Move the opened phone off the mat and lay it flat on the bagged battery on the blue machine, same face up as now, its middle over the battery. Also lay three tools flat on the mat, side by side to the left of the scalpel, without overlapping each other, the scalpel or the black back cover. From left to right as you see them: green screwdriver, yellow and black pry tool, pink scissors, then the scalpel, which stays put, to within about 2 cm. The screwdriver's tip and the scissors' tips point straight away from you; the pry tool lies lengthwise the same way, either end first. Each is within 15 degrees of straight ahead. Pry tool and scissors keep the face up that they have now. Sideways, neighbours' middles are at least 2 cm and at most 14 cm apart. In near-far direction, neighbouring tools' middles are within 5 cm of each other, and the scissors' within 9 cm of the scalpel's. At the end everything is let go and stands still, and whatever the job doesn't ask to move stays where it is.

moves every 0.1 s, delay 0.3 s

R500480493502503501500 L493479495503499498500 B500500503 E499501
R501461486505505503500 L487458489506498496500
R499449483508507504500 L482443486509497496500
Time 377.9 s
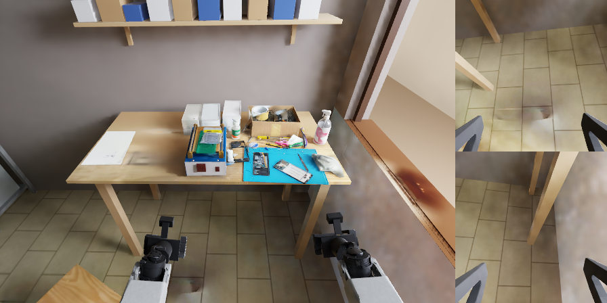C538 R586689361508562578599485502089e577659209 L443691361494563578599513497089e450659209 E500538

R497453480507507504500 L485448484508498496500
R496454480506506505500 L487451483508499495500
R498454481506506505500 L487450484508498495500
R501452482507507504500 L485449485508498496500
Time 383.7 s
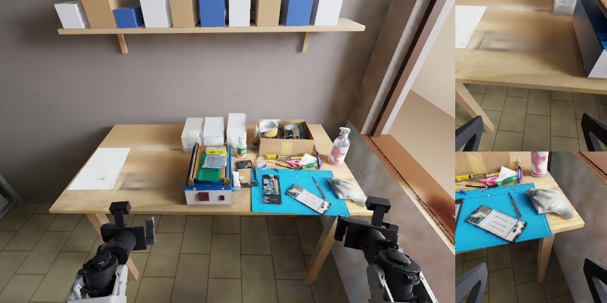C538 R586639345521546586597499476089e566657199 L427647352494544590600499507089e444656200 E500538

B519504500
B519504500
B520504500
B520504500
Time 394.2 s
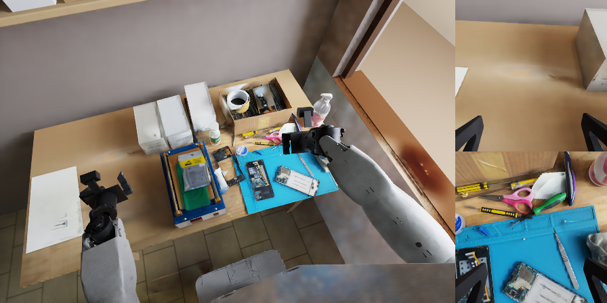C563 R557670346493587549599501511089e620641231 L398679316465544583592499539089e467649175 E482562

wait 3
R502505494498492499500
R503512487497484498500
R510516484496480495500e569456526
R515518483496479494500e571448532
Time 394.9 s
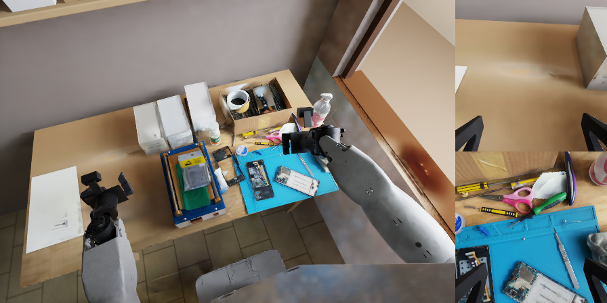C563 R556671345492587548599502513089e623639232 L398680316465544583592499539089e467649175 E482562

R514518482496476494500e569442538
R512521478495473494500e567436542
R514522477494472494500e563432547
R517522478494470493500e558429551
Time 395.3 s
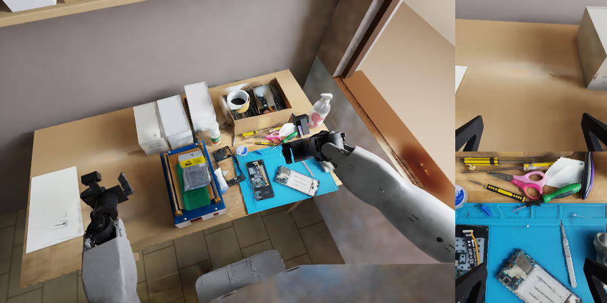C563 R557676340486589543595500530089e636631237 L398680316465544583592499539089e467649175 E482562

R519523477494469493500e552428553
R520524477494468493500e544429552
R522524477494467492500e536434550
R524523479494468492500e528441545
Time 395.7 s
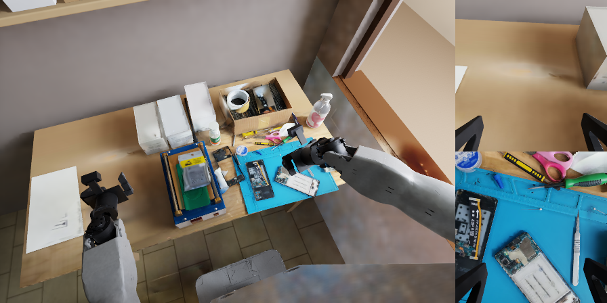C563 R556683333479592533584499554089e650616248 L398680316465544583592499539089e467649175 E482562

R524521482495470493500e520451539
R522518487496473494500e512462531
R516509496498482495500e507475522
R510507503500491497500e501487514
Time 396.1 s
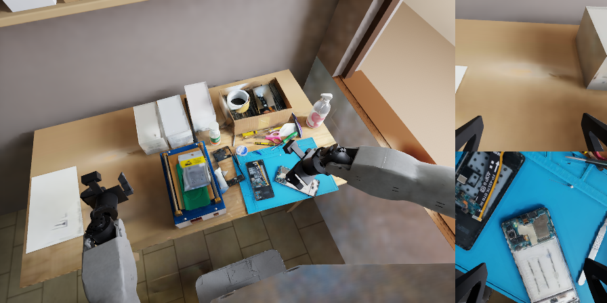C563 R559692324475595519562500579089e658602260 L398680316465544583592499539089e467649175 E482562

R504506507501496499500
R500508504
R499508501500498500500
R498508497
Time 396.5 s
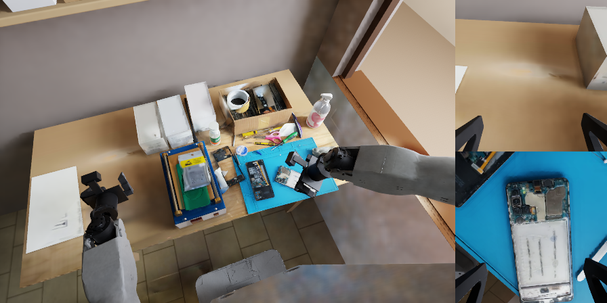C563 R564696322478597512547500588089e660595266 L398680316465544583592499539089e467649175 E482562

R499506497499498501500
R500506499e499495508
R501506500500498500500e499495509
R500501505
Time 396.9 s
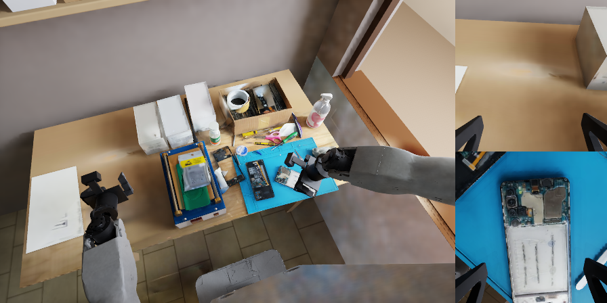C563 R564700322477597511545500589089e659597267 L398680316465544583592499539089e467649175 E482562

R500496510
R500498504
R500498502
R500498501
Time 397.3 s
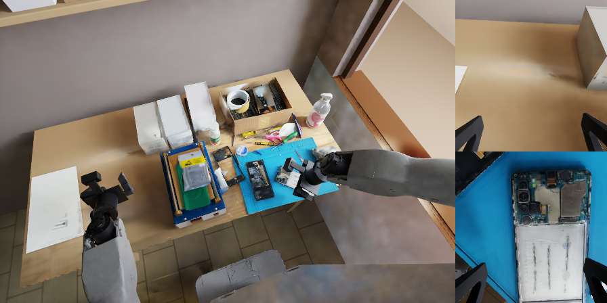C563 R564704320477597510543501590089e658597269 L398680316465544583592499539089e467649175 E482562

R500498501
R500497502
R500498501
R500498501
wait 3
R501500502
R502501505
R502502505
R502503505
R502503504
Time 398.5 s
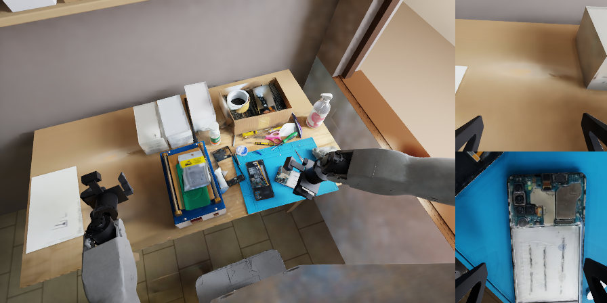C563 R564704321477597510543501590089e658597269 L398680316465544583592499539089e467649175 E482562

R501502503e498496507
R500504502e498497507
R500504504
R501503504
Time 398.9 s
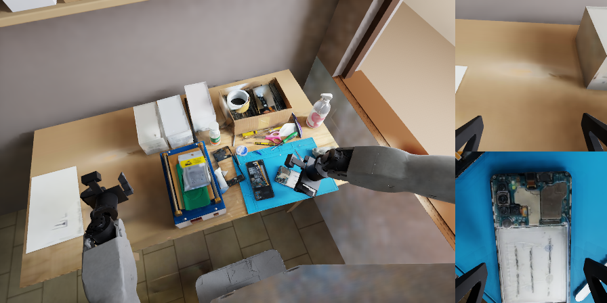C563 R565705323477597511543500590089e658597270 L398680316465544583592499539089e467649175 E482562

R501503499
R499502498
R499503498
R500503499
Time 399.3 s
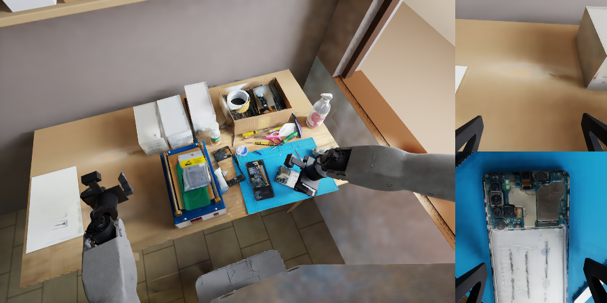C563 R566706324477597511543500590089e657596271 L398680316466544583592499539089e467649175 E482562

R500503499e498496506
R500503499e498496507
hold
R500501501
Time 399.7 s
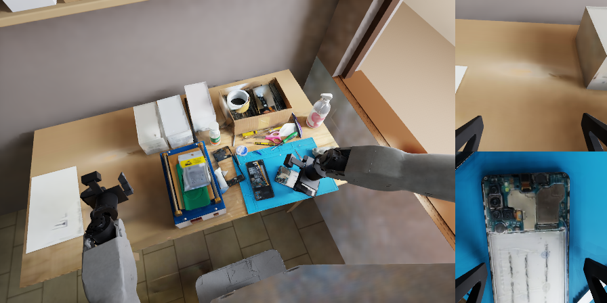C563 R565707324477597511543500590089e657597271 L398680316466544583592499539089e467649175 E482562

R501503499
R501503499
R500503499
R500500500
